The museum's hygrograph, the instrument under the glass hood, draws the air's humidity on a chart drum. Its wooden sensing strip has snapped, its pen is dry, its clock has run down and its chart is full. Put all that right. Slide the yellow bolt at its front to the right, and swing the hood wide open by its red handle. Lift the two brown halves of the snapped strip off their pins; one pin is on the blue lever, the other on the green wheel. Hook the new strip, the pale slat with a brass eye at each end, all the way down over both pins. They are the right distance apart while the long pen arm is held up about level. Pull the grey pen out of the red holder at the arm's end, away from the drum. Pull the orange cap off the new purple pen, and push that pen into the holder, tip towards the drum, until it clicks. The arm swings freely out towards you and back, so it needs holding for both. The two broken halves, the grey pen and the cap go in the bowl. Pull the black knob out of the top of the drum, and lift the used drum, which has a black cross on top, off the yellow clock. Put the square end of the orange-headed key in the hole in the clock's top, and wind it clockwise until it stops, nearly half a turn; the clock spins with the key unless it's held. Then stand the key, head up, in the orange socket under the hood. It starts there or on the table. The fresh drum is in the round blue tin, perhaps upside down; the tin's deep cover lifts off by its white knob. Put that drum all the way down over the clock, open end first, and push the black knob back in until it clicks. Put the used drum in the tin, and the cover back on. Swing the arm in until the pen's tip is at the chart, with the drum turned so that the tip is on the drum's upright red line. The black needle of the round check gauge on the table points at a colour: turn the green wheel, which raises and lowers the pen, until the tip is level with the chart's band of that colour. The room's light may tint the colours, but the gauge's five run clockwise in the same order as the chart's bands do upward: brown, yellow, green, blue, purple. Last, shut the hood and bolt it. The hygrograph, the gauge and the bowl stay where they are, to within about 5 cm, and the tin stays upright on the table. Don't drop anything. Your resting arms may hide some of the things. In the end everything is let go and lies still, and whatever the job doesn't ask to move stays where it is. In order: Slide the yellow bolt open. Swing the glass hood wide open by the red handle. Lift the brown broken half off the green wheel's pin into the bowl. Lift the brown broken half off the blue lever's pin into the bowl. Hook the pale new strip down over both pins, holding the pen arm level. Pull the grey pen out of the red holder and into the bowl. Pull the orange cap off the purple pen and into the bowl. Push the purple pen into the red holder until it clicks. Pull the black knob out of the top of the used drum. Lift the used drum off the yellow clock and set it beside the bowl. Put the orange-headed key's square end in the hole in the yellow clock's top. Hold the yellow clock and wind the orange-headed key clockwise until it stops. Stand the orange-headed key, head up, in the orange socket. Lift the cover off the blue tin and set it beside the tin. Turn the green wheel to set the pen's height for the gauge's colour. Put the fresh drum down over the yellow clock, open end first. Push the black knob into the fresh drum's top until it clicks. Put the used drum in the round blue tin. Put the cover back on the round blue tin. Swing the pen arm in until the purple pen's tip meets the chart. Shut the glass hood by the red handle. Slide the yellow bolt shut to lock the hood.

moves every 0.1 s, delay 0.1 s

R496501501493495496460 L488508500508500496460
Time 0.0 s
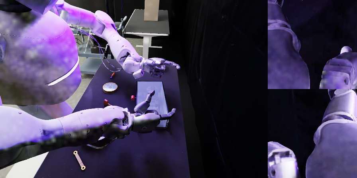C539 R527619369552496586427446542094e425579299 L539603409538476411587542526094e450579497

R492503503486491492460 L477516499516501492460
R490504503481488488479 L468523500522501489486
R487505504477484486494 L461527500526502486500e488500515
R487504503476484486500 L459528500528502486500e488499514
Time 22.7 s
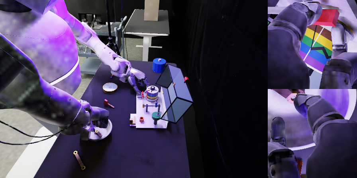C539 R458651364500600501427501432024e434534303 L513661434523574437594500535020e419598507

R490478478503503503500
R481492457506505506500
R478504451506506506500
R477512450506507506500
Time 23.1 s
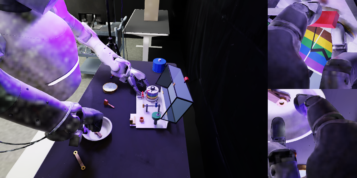C539 R452646349494600507423500437024e423529295 L513661434523574437594500535020e419598506

R476516450507507507500
R477518451507506507500
R480520458506505506500
R482521465505505505500
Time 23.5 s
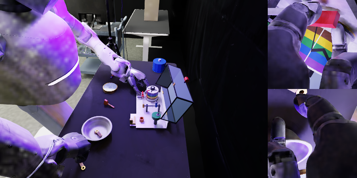C539 R442654328485597518417497444024e413534288 L513661434523574437594500534020e419598506

R488519477503503503500
R493516487502502502500e490517493
R496508494e491510495
R498502499
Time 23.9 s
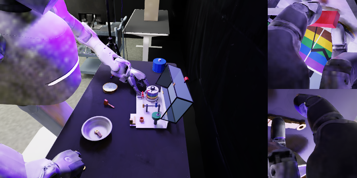C539 R439660321482596522415496447024e410541285 L513661434523574437594500535020e419598506

hold
hold
hold
R506501515499500500496 L500500500500500500481
R513503530 L500500500500500500481
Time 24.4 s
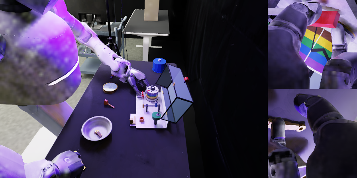C539 R440660324482596521415496447024e411542285 L513661434523574437594500534008e419598506

R511507526 L500500500500500500495
R507510518 L500500500500500500495
R503506509 L498491502500504500495
R500502502 L496483503500509500495
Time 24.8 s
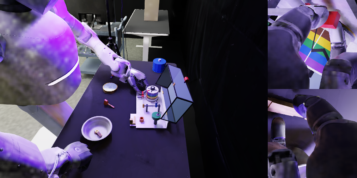C539 R443663333482596521415496447022e416544287 L512660434521574437595500532007e419597508

L493481502500508499495
L489482501500506500496
Re495502497 L484487499500500500497
Re495502497 L482490498500494500497
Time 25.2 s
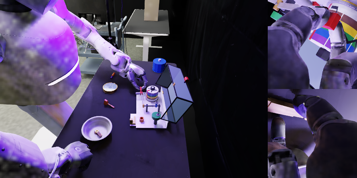C539 R444663333482596521415496447022e417544287 L508652434518574435597499526006e418592512

L480494496500496501497
L479496495
L481499494500499500497
L483500494500498500497
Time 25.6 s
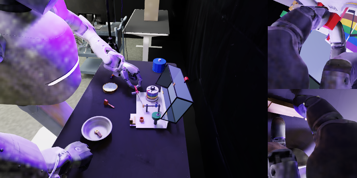C539 R443663333482596521415496447022e416545287 L500650432521574436595499530006e414590515

L490501496
L497501499
hold
hold
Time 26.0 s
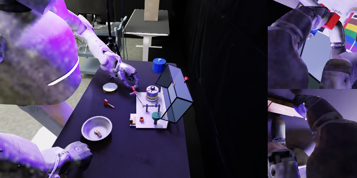C539 R443663333482596521415496447022e416545287 L498650431522574436595499531006e413590516

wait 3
R501500500500499500500
R501501500
R501502500
R501502500
R501502500
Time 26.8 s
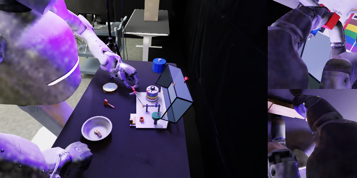C539 R444664332482596521416496446022e416545287 L498650431521574436595499531006e413590516

R501502500
R500500500
hold
hold
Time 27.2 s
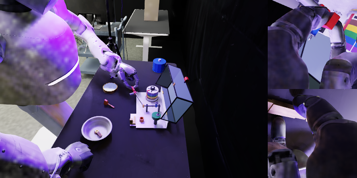C539 R443664333482596521416496446022e416545287 L498650431521574436595499531006e413590516

hold
hold
R501500500500500500479
R501500500500500500479
R500501500500500500494
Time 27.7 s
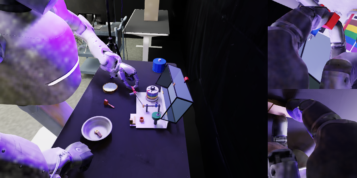C539 R444664332482596521416496446009e415544287 L498650431521574436595499531006e413590516

R500500500500500500494
R500500500500500500494
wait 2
R500488500
R500475500
R501483500
R501496500
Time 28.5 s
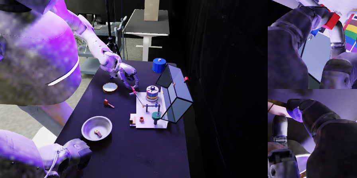C539 R444658332482596521416496446009e413541286 L498650431521574436595499531006e413590516

hold
hold
R509486506500502500494
R518473512501504499494
R530463519501506498494
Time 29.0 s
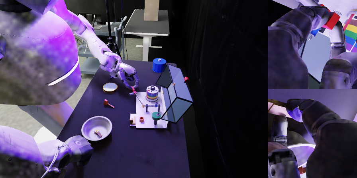C539 R447652335483596522414497449009e412537287 L498650431521574436595499531006e413590516

R539457525500508498494
R548468531500510497494
R552481534501512497494
R552491536501512498494
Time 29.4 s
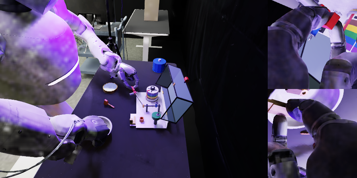C539 R467638348491596525407501463009e417532291 L498650431521574436595499531006e413590516

R554497536501512497494
R554499537501511497494
R554498538501511498494
R553498538501512498494
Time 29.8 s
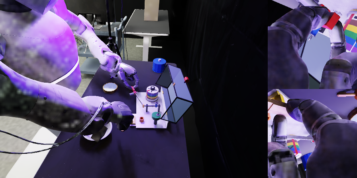C539 R492636364499596527402505481009e432536301 L498650431521574436595499531006e413590516

R553499538501512497494
R553499538501512498494
R554499538501512498494
R550500536500511498494
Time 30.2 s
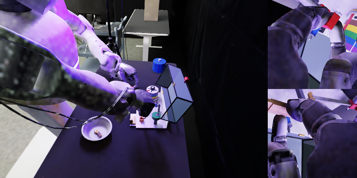C539 R516635381509596528400509500009e445542315 L498650431521574436595499531006e413590516

R545502533500510498494
R526510521501506498494
R509518510
R504511503
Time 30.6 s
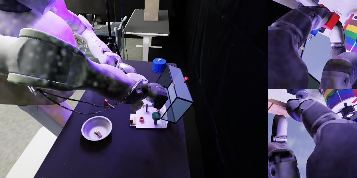C539 R528639390514595528401512510008e451549326 L498650431521574436595499531006e413590516

R500502501
hold
hold
hold
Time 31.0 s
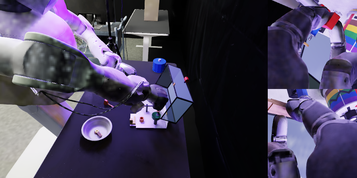C539 R528640390514595528401511509008e452551328 L498650431521574436595499531006e413590516

R502507500500501500494 L500502500
R502514500 L500503501
R500513501 L499502500
R500508500
R499504500
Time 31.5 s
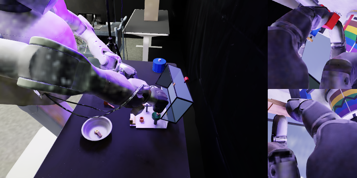C539 R529645390514595528401511510008e452554329 L498650431521574436595499531006e413590515

hold
hold
hold
hold
R500500500499500500520
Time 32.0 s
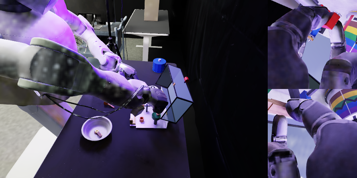C539 R529645390514595528401511510008e452554329 L497650431521574436595499531006e413590515

R500500500499500500520
R500500500500500500513
hold
hold
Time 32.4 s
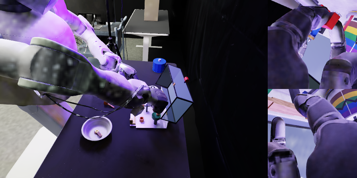C539 R529645390514595527401511510024e452553329 L497650431521574436595499531006e413590515

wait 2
R500486500
R500472500
R493482506505508508500
R484497512511516516500
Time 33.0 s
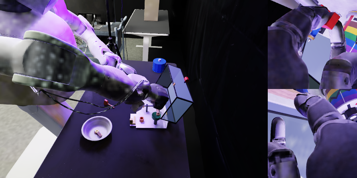C539 R527638391510595530401506515024e451550327 L497650431521574436595499531006e413590515

R479502515513518519500
R478502515514519519500
R478502516514519519500 L501502501
R479502516514519520500e501499502 L501505501
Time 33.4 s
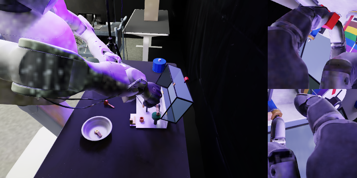C539 R518639398494587549413472540024e451552325 L497651431521574436595499531006e413590515

R478503516514519520500e501497503 L500505500
R479502516513518519500 L500504500
R478504515514519520500 L500503500
R478504516514519520500 L500501500
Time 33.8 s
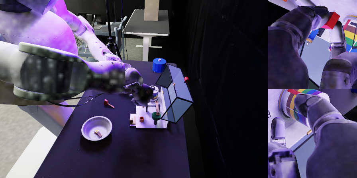C539 R508640405487571569441438552024e451555325 L497653432521574436595500531006e413591515

R478507516514519520500e500506501
R478510515514519519500e500505502
R481517514512517517500
R481525513512516517500
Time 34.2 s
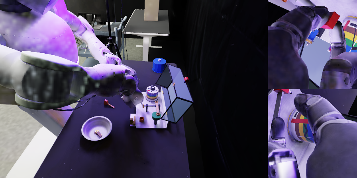C539 R498645412490552585478416549024e450560324 L497653431521574436595500531006e413591515

R486523510509512513500
R491519506505508508500e502507508
R496510503502504504500e504497507
hold
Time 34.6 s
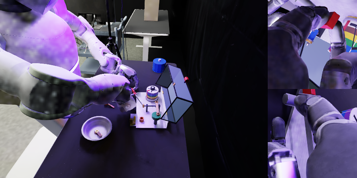C539 R494653415496543590496410543024e449567325 L497653431521574436595500531006e413591515

hold
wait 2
R503504510
R506508520500499499500
R503507518
